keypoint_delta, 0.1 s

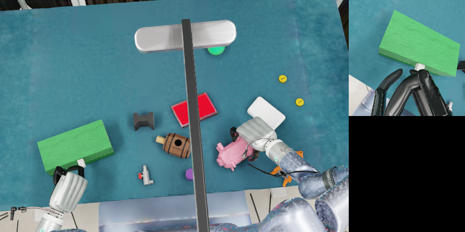R 207 1263 375, -32 92 -21, -56 0 83, 76, tips -14 80 135, -24 143 146, -24 78 85, -39 80 71, -56 81 63. L -311 1226 294, -10 82 57, 73 -32 60, 12, tips 29 96 116, 53 111 138, 40 78 77, 54 79 64, 69 81 54. Camera 1331, 0 94 35, 100 0 0

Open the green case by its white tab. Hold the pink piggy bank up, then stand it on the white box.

R500500500498500504503500496 L530525489484497501488490509
